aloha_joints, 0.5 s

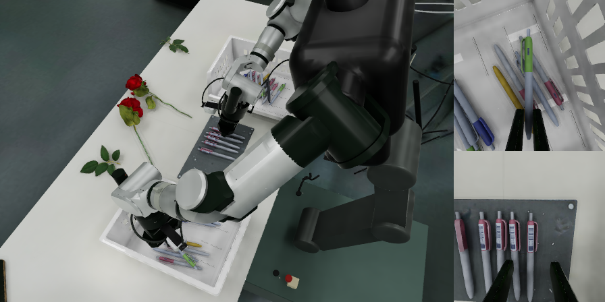R joints -57 -34 77 -88 -31 66 -7, 293 -88 34, 20 -1 -98, -3 -100 0, 46. L joints -52 44 -46 -48 59 79 -79, 308 371 47, -31 14 -94, 40 91 1, 10. Camera 38 609 1007, 19 -52 -84, -94 -35 0
[-0.907, 0.762, -0.798, -0.841, 1.026, 1.380, -1.387, 0.11, -0.991, -0.594, 1.349, -1.543, -0.534, 1.144, -0.115, 0.53]

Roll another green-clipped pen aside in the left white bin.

[-0.795, 0.739, -0.717, -1.031, 1.033, 1.432, -1.797, 0.00, -0.991, -0.594, 1.349, -1.543, -0.534, 1.144, -0.115, 0.54]
